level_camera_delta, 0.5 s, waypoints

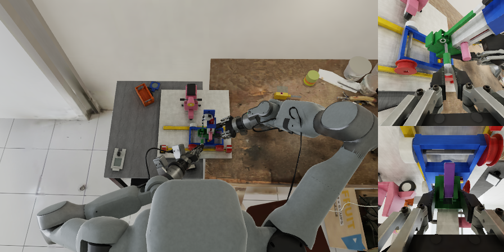R 90 1139 469, -71 71 2, -4 0 -100, 38. L 37 1114 398, 53 50 69, 71 -70 -3, 11. Camera 1229, -1 91 40, 100 1 0

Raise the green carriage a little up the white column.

R500491500500500500462 L500500500500500500489
